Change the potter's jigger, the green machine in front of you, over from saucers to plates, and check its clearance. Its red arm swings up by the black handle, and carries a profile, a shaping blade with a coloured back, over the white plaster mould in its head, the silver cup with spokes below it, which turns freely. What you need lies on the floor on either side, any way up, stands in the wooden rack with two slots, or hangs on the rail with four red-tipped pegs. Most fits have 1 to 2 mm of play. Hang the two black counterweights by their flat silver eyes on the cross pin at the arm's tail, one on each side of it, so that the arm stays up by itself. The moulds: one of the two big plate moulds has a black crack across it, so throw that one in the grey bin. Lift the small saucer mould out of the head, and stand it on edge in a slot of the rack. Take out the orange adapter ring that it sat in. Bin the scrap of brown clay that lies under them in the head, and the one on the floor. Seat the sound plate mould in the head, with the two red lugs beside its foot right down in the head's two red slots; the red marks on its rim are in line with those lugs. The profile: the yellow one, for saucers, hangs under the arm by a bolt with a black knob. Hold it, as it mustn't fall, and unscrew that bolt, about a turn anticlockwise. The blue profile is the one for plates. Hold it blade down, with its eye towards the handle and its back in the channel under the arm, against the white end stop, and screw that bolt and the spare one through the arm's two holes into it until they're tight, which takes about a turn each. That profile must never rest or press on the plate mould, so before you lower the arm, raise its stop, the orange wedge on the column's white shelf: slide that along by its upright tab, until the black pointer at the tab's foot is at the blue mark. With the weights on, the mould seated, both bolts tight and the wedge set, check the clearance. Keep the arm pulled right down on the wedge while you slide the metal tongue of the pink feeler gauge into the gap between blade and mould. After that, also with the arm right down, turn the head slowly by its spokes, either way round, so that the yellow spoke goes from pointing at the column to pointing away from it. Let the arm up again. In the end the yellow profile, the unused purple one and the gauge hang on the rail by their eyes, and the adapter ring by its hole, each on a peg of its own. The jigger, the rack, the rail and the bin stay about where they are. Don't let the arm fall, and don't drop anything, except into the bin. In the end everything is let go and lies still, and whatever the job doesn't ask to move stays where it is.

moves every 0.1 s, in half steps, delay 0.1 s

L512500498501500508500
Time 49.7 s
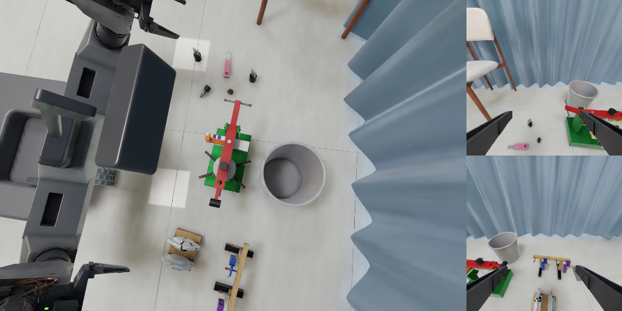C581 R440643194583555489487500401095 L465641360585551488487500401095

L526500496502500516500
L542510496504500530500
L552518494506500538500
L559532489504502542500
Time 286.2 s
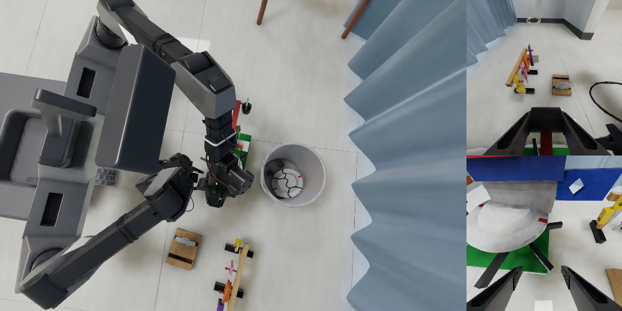C581 R469731261557582493488499401055 L484702240486577438402500521036

L502508498
L500508498
L500508498
L500508498
L500508498
R508516499498498502500 L500508498
R514530498 L500508498
R521538495500500500485 L500508498
R519542493498500500485 L500508498
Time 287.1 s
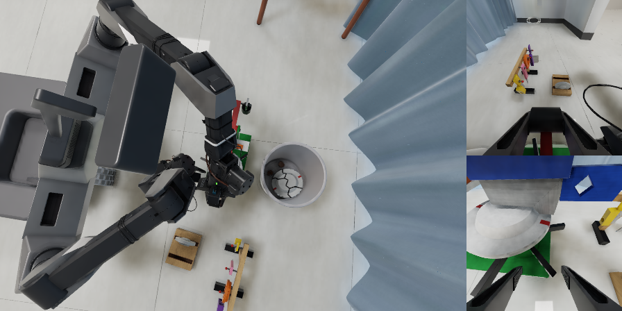C581 R472732262558581494489500401052 L484702240486577438402500521036

R504530501498502502485 L500508498
R492518515498502502492 L500508498
R487508522 L500508498
R486506526 L502508498
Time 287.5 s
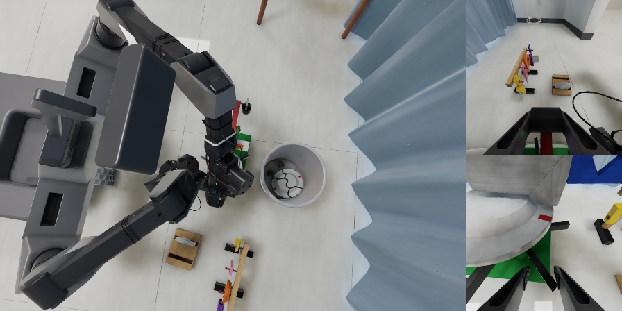C581 R473737263557582492488499401034 L484702240486577438402500521036

R485506524 L500508498
R487504524 L500508498
R487504524 L502508498
R490504526 L500508498
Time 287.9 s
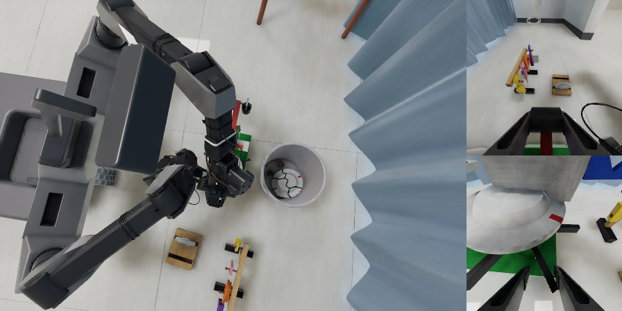C581 R472737266557582492488499401034 L484702240486577438402500521036

R492504526 L500508498
R492504526 L500508498
R494504525 L500508498
R494506527 L502508498
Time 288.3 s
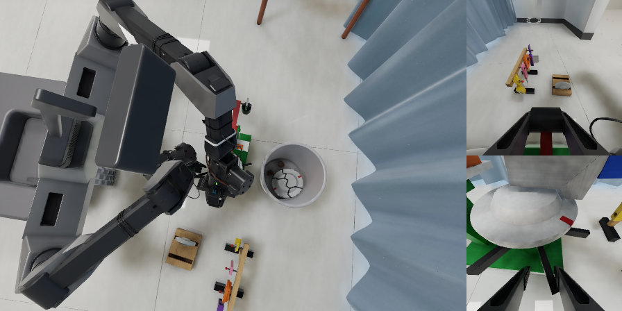C581 R471737270557582492488499401034 L484702240486577438402500521036

R496506527 L500508498
R496504525 L500508498
R498504525 L500508498
R498504525 L500508498
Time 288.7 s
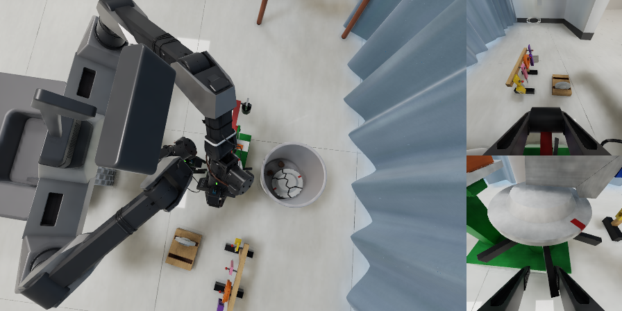C581 R471737275557582492488499401034 L484702240486577438402500521036

R500504524 L500508498
R500504524 L502508498
R502504524 L500508498
R504504526 L500508498
